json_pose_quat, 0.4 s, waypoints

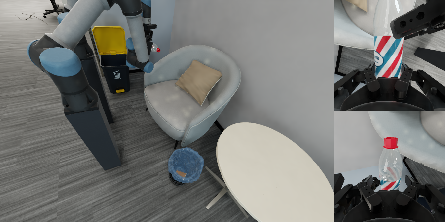R 512 276 786, 65 67 -35, -33 -16 -93, 85. L 505 360 775, -1 0 -100, -91 -42 1, 63. Camera 161 -823 1242, 33 59 -74, 92 -38 11
{"right": {"position": [0.512, 0.276, 0.786], "rotation": [0.542, -0.740, 0.354, -0.182], "gripper": 0.085}, "left": {"position": [0.505, 0.360, 0.775], "rotation": [0.001, 0.843, -0.539, -0.004], "gripper": 0.063}}

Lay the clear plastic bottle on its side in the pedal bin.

{"right": {"position": [0.507, 0.269, 0.789], "rotation": [0.541, -0.741, 0.355, -0.181]}, "left": {"position": [0.513, 0.364, 0.777], "rotation": [-0.001, 0.842, -0.539, -0.001], "gripper": 0.023}}
